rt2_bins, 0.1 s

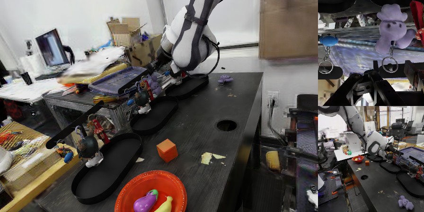R 751 -153 187, 75 -16 -64, 20 98 0, 45. Camera 243 539 449, 54 -70 -46, -84 -50 -22

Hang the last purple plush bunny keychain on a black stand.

0 129 129 128 127 128 128 124
